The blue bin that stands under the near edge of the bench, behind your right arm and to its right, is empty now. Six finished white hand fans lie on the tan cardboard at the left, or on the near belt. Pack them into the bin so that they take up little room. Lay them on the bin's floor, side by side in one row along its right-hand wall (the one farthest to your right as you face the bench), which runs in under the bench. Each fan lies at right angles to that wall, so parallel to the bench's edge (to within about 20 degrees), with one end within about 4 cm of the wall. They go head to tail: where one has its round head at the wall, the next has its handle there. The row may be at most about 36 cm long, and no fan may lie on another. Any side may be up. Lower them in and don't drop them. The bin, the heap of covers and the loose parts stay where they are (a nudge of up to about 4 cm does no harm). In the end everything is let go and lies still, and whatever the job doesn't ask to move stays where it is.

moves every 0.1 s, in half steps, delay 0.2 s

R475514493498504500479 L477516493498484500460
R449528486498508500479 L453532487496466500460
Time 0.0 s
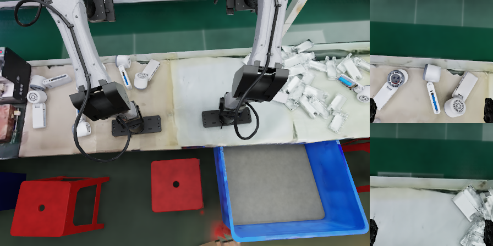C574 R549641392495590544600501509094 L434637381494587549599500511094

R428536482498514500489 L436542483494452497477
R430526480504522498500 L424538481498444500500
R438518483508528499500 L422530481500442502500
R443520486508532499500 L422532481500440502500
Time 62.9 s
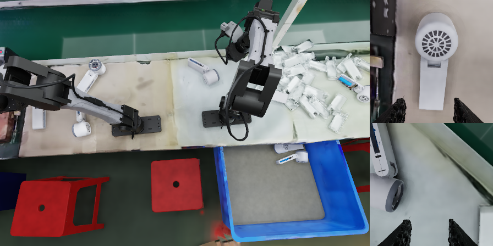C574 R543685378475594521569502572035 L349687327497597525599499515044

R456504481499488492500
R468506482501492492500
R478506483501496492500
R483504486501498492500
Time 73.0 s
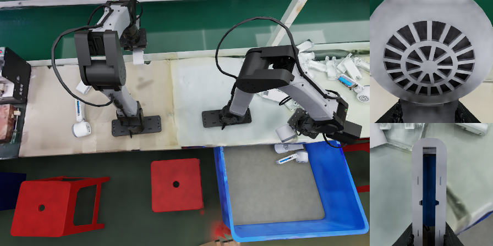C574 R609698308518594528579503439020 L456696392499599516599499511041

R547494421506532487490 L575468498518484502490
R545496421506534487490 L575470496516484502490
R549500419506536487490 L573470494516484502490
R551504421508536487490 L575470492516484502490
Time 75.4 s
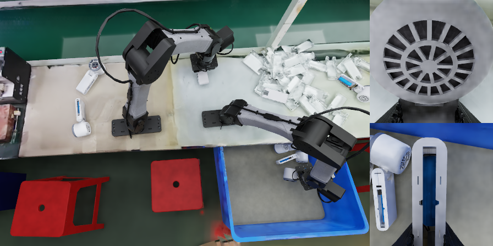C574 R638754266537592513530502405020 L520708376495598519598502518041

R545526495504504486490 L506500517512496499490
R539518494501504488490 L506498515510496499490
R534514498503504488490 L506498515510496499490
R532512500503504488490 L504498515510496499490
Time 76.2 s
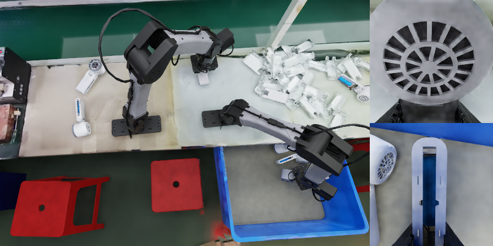C574 R641766266538592512529501404020 L520710378495597522598501519041

R528504501505502491490 L500496502
R528500501505502491490 L500496502
R528492501505502491490 L500496502
R528488501503502490490 L502496500
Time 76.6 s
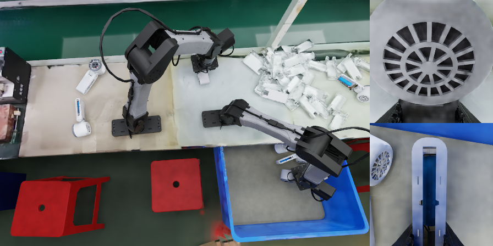C574 R641768266538592512529501404020 L520710378494597524598501521041

R528488501505502491490 L502496502
R526488501505502491490 L504496502
R524490503505502492490 L504496502
R515494506505502494490 L504496502
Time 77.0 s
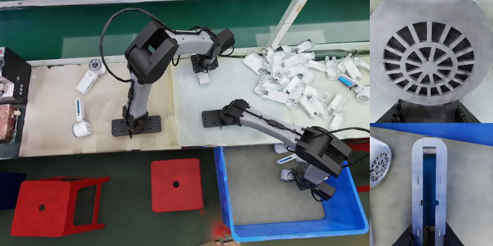C574 R643767265540591512529500404020 L520710378494597524598501521041

R507500507 L504496502
R502502504 L504496502
L504496502
L502496502
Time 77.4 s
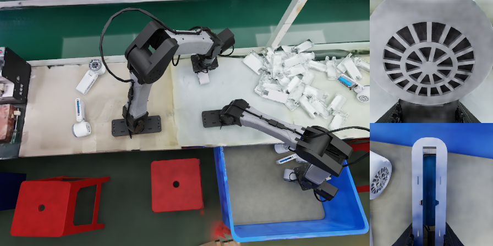C574 R645767266542590514528502404020 L520710378494597524598501521041

hold
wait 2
R499524506495500511490
R501544512494500519490
R498554516491500525490
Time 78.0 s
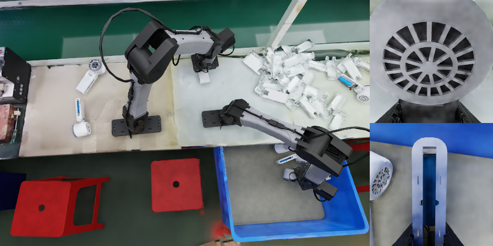C574 R645767266542589514528502404020 L521709379494597524598501521041

R485550524493502527490
R473540523493504525490
R472530517493506523490
R473526511494506521490
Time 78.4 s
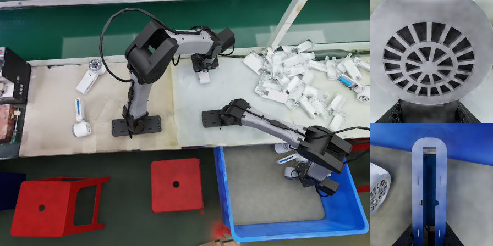C574 R648774270537592513530501405020 L521709379494597524598501521041

R475520511494506517490
R475514509494504515490
R475512511494504513490
R470512515496504514490
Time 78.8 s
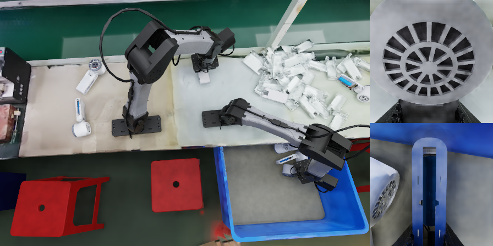C574 R647776273534593512529501404020 L521709379494597524598501521041

R470512517496504514490
R470510513495502511490
R473508505495502509490
R476506499495502509490
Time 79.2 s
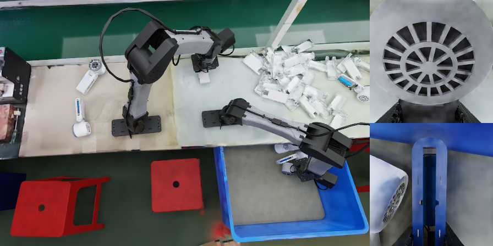C574 R647777275532594512529502404020 L521709379494597524598501521041

R478504496495502509490
R478504496495502509490
R478504496495502509490
R478504498495502509490
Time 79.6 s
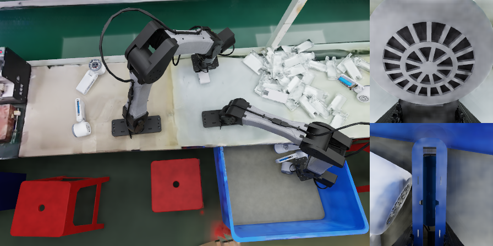C574 R646777275532594512529502404020 L521709379494597524598501521041

R482502498497502508490
R490498499
R494498499
R496496500
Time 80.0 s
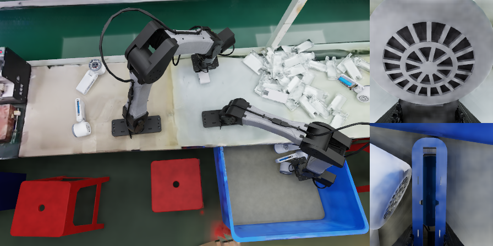C574 R645778275530595510528501404020 L521709379494597524598501521041

R496496502
R496496502
R498496502
R500496500
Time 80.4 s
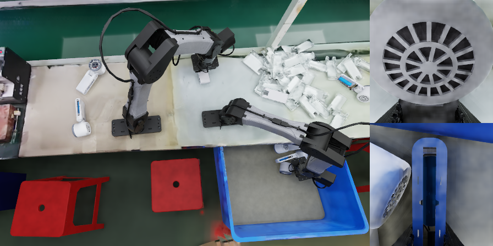C574 R644778275529595509528501404020 L521709379494597524598501521041

R500496500
R500496500
R500496500
hold
R504496498
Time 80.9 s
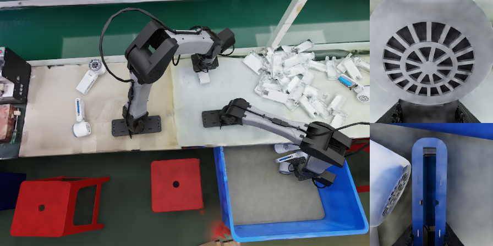C574 R644778275528596509528501404020 L521709379494597524598501521041

R504496498
R504496498
R504496498
R504496498
R504496498
R504496498498500498516 L502500498500500498526
R504496498498500498516 L502500498500500500526
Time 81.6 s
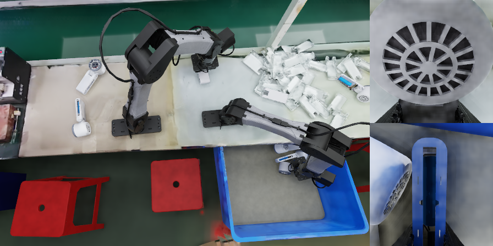C574 R643778275528596510528502404020 L521709379494597524598501521041

R504496498498500498515 L502500500500500500523
R506496497
R506498497
R504500498 L498502498
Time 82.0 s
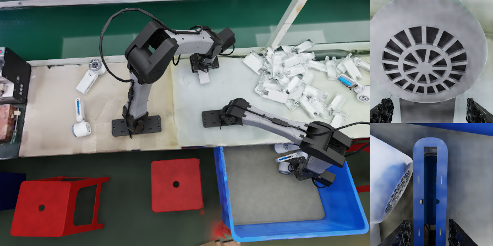C574 R643778275527596510528502404035 L521709379495597524598500521065

R505494491 L498494496
R506490485 L498484496
R504472482 L499468494
R502456480 L501450492
R494426479 L495422487
R485408476 L490398481
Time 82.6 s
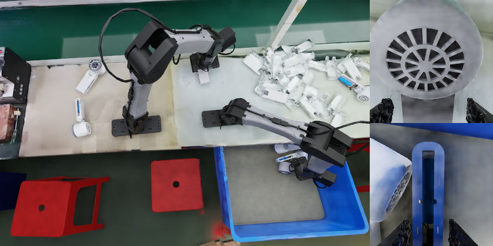C574 R644775275528595509528501404035 L521707379494597524598501521065

R470386479 L450390478
R464372480 L412396474
R457386491504494502500 L400434475
R456404497504492504500 L402474479493500505500
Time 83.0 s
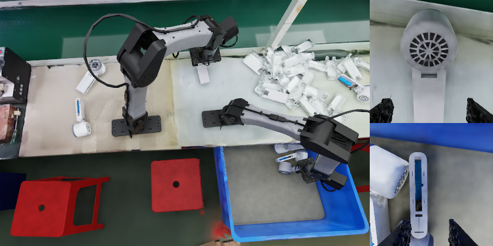C574 R643756271530595507526499403035 L519690378498596527598497520065

R453424505506492505500 L416510480491502509500
R456454511507492507500 L440522481491502509500
R457452509507490507500 L447514486493502505500
R459442507508490505500 L447508488
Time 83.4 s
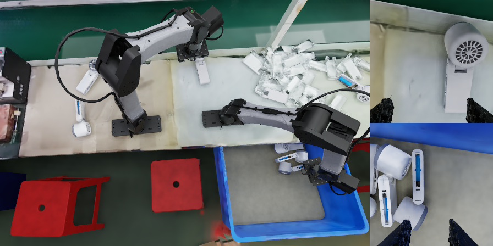C574 R639739269531595506527497404035 L505685376495596526598499522065

R455430507506490503500 L437506491
R463440506506490501500 L449506492
R463440510506488501500 L453508493
R460442516508488503500 L451510490
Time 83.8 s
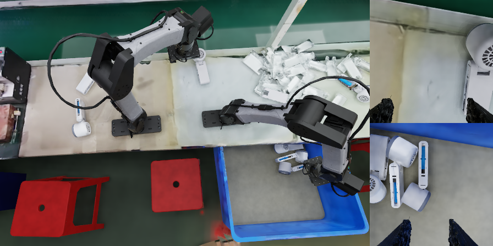C574 R634728268530595506529497404035 L497685376494597525597500522065

R453434521509486505500 L443512492
R464444518510488503500 L454508495
R462446530510484501500 L458508495
R461448544510482501500 L456510495
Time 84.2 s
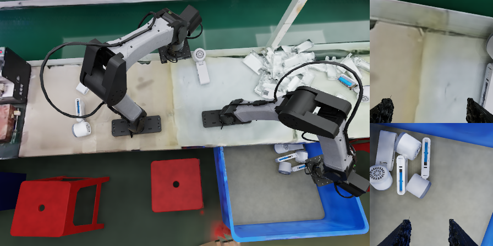C574 R629717269529595506532496405035 L489685375493597524597501523065

R458440556510478501500 L446510494
R464452548510482501500 L458508495
R469460559510480501500 L448508494
R466470573512478503500 L434510495
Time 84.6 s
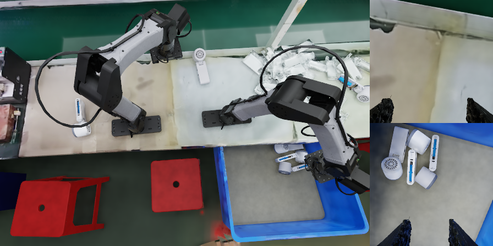C574 R624707273529596507538496408035 L481685375493597524597501523065

R462470588512474503500 L416512495
R469468597512470501500 L414508496
R471470599510470501500 L418510495500508498500
R471478599512472501500 L420512495500510498500
